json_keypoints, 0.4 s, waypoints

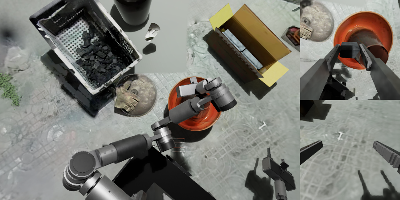R 646 -388 195, 72 1 -69, 0 -100 -1, 92. L 569 239 396, 5 5 -100, 75 -66 0, 36. Base. Camera 339 303 1238, 9 7 -99, 63 -77 0
{"right": {"points": [559.5, -388.7, 278.2, 645.8, -331.6, 195.5, 646.0, -443.6, 194.2]}, "left": {"points": [562.4, 232.6, 515.7, 589.8, 220.7, 396.2, 547.8, 257.6, 396.0]}, "base": [0.0, 0.0, 0.000]}

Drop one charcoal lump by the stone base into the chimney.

{"right": {"points": [559.3, -388.9, 278.0, 645.8, -331.8, 195.5, 646.0, -443.8, 194.3]}, "left": {"points": [577.3, 167.3, 509.2, 592.7, 168.6, 389.8, 578.5, 182.8, 389.8]}, "base": [0.0, 0.0, -0.001]}
